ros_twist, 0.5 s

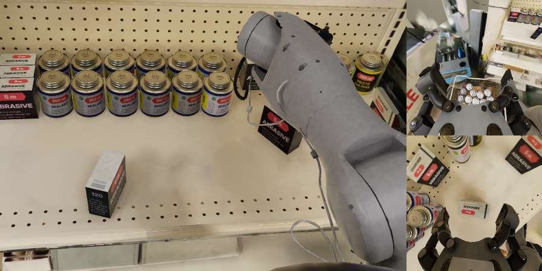R 386 -560 112, -1 -59 -81, -100 3 -1, 112. L 360 444 180, 88 -38 -27, -40 -92 0, 121. Camera 145 136 706, 38 -59 -72, -78 -62 9

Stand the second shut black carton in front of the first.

right_twist: {linear: {x: -0.006, y: 0.005, z: 0.000}, angular: {x: 0.16, y: 0.00, z: -0.24}}
right_gripper: {position: 0.119}
left_twist: {linear: {x: 0.000, y: 0.000, z: 0.000}, angular: {x: 0.00, y: 0.00, z: 0.00}}
left_gripper: {position: 0.121}
